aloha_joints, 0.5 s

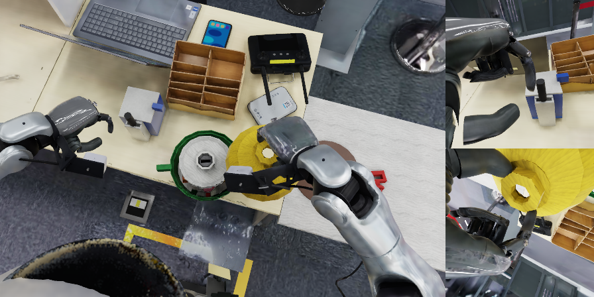R joints -45 -28 43 -114 27 51 25, 381 -129 279, 1 0 -100, 72 70 0, 51, tips 71 121 87, 20 173 114, 8 114 53, -11 115 52, -33 111 53. L joints -20 54 -35 -113 -27 -17 6, 345 254 209, 6 -35 -94, -80 54 -25, 25, tips 46 -113 93, 15 -139 115, -6 -101 57, -21 -103 55, -45 -99 55. Camera 157 -85 1002, 28 7 -96, 26 -97 0
[-0.341, 0.937, -0.609, -1.975, -0.472, -0.305, 0.100, 0.30, 0.046, -0.113, 0.093, 0.015, -0.139, 0.115, -0.006, -0.101, 0.057, -0.021, -0.103, 0.055, -0.045, -0.099, 0.055, -0.777, -0.491, 0.749, -1.983, 0.465, 0.883, 0.428, 0.56, 0.071, 0.121, 0.087, 0.020, 0.173, 0.114, 0.008, 0.114, 0.053, -0.011, 0.115, 0.052, -0.033, 0.111, 0.053]

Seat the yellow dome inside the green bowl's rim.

[-0.341, 0.937, -0.609, -1.975, -0.472, -0.305, 0.100, 0.32, 0.045, -0.113, 0.092, 0.015, -0.139, 0.114, -0.006, -0.101, 0.057, -0.021, -0.103, 0.055, -0.045, -0.099, 0.055, -0.894, -0.207, 1.003, -1.687, 0.677, 0.762, 0.186, 0.05, 0.071, 0.121, 0.087, 0.020, 0.173, 0.114, 0.008, 0.114, 0.053, -0.011, 0.115, 0.052, -0.033, 0.111, 0.053]
